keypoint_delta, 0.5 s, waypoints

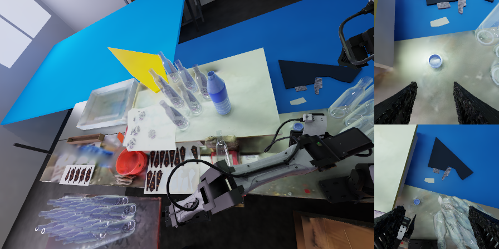R 306 396 325, -8 88 47, 99 0 17, 94. L 195 638 219, 14 76 64, 97 3 -24, 55. Camera 702, -35 82 46, 92 39 0

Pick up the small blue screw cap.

L504516500484492520490493504
